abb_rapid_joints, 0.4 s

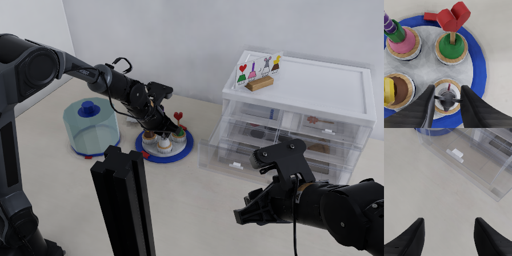R joints 35 51 -30 3 28 -4, 187 -116 208, 51 50 -71, 70 -72 0, 46. L joints -16 108 -60 -2 16 3, 423 202 85, 49 -11 -86, -22 -98 0, 22. Camera -199 -140 657, 72 30 -62, 38 -93 0
T_ROB_R: MoveAbsJ [35.0,51.5,-30.3,3.1,28.2,-4.0], vmax, fine, tool0;
T_ROB_R: g_MoveTo 45.8;
T_ROB_L: MoveAbsJ [-15.9,107.7,-59.6,-2.3,16.4,2.8], vmax, fine, tool0;
T_ROB_L: g_MoveTo 22.2;

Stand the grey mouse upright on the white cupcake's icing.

T_ROB_R: g_MoveTo 46.1;
T_ROB_L: MoveAbsJ [-16.2,108.4,-59.1,-1.4,15.3,1.8], vmax, fine, tool0;
T_ROB_L: g_MoveTo 12.2;
